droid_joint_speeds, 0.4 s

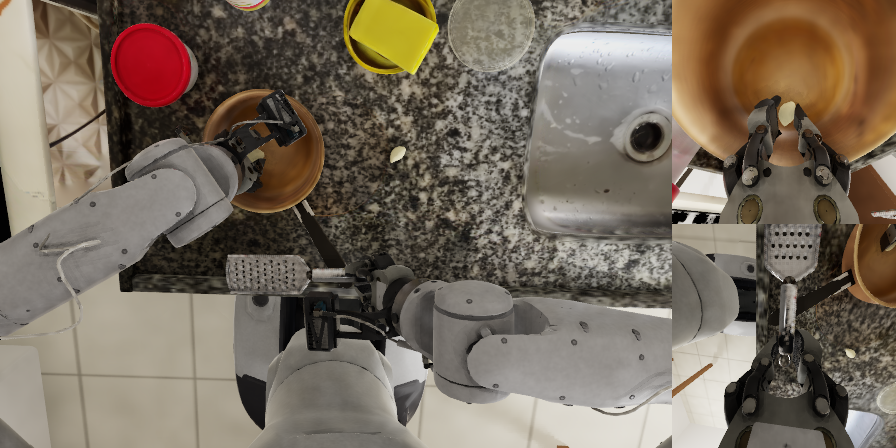R joints 3 -45 -4 -130 -5 -9 65, 231 -20 127, -10 41 -91, 99 10 -7, 20. L joints 3 -45 10 -102 9 3 -62, 390 152 25, 7 -16 -98, -82 -58 3, 17. Camera 472 24 767, -25 -1 -97, 4 -100 0

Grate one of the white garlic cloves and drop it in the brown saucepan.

[-0.01, 0.01, 0.01, -0.01, 0.00, 0.01, 0.00, 1.00, 0.04, 0.00, -0.05, 0.00, 0.02, 0.00, -0.02, 0.96]
